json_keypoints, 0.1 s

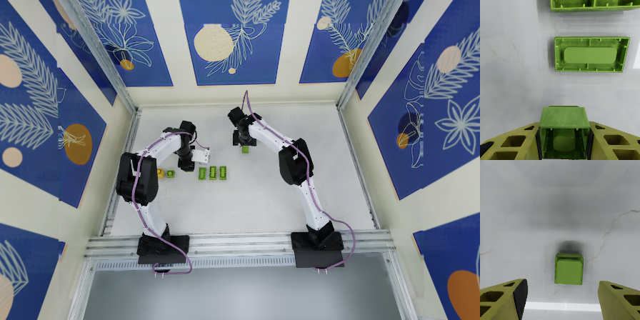R 454 -30 68, 33 3 -94, -2 -100 -4, 53. L 342 219 63, 7 -1 -100, -100 1 -7, 31. Camera -167 -5 965, 51 0 -86, -2 -100 -1
{"right": {"points": [414.0, -33.3, 181.7, 454.4, 6.8, 69.9, 452.6, -66.6, 67.1]}, "left": {"points": [333.4, 220.6, 183.0, 316.7, 219.6, 61.5, 367.3, 219.0, 65.1]}}

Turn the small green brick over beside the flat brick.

{"right": {"points": [410.9, -33.3, 179.3, 451.0, 1.1, 65.5, 447.8, -72.4, 65.9]}, "left": {"points": [324.1, 221.7, 181.5, 313.6, 222.8, 61.5, 334.0, 222.5, 61.5]}}
